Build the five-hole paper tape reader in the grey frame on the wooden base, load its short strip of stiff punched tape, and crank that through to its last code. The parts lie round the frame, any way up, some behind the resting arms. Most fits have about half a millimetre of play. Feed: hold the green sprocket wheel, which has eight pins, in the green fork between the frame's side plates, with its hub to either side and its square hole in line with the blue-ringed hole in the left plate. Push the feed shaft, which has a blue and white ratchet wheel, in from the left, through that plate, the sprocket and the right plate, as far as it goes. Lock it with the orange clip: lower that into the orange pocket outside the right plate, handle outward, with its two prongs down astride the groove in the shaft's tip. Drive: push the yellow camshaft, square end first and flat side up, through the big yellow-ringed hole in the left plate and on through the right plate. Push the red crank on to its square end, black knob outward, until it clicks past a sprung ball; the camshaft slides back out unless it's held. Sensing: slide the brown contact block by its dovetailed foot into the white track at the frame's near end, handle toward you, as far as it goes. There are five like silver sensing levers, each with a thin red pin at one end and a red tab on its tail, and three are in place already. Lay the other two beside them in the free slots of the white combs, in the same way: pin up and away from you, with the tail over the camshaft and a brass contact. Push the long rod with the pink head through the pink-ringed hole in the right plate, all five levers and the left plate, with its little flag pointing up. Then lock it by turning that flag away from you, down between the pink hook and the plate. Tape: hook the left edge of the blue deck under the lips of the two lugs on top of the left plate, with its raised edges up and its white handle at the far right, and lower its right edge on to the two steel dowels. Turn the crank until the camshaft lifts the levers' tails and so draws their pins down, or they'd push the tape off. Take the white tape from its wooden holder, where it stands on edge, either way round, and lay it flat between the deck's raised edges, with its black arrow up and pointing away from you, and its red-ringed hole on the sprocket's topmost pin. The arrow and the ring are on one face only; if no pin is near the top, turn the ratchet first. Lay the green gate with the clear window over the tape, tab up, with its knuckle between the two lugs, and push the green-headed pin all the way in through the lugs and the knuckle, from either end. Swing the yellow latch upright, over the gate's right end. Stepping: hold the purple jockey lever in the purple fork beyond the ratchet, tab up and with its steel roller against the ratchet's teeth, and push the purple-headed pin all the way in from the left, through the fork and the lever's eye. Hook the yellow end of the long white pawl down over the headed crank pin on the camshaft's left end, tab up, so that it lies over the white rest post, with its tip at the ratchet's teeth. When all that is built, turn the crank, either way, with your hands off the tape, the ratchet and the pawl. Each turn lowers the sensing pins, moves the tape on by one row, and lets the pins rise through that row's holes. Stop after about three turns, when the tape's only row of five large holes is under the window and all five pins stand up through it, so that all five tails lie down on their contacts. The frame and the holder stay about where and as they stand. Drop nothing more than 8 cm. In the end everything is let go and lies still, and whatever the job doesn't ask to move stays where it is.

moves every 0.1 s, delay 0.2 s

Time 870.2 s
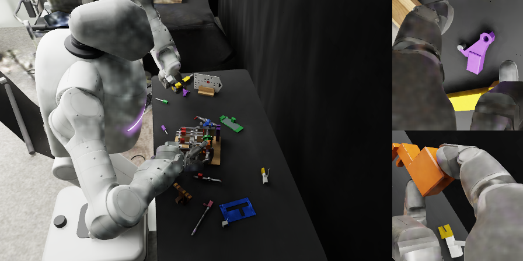C546 R512722440550495586489401501022e451665340 L480741557544589485427545552060e439622568

R500509495502504507490 L498505509508500503500
R500505497501502504490 L499502505504500502500
R500504500 L498502505504500502500
R500506501500501501490 L498503508506499502500e519498485
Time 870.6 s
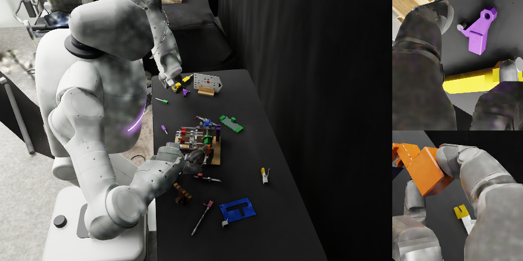C546 R512725438555498584499400499022e451665340 L479743561540591494426537556060e449620562

R500506502500501502490 L498504507505499502500e520499484
R500506502 L500503506505500502500
R500505501501500501490 L498502505505500502500
R500504501 L498502505504499502500
